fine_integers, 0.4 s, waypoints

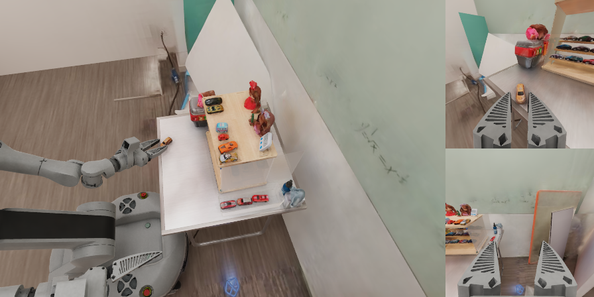R 338 -274 313, 93 -4 -37, -3 -100 1, 119. L 324 322 23, 68 56 -47, 64 -77 0, 46. Camera 482 -331 963, 11 52 -85, 98 -21 0
33759,-27403,31288,25767,-319,17462,11913,32363,32173,2271,-22932,-8222,-13691,4608

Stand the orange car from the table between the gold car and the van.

33759,-27403,31289,25767,-319,17463,11899,32947,32376,2132,-22868,-8284,-13704,1254
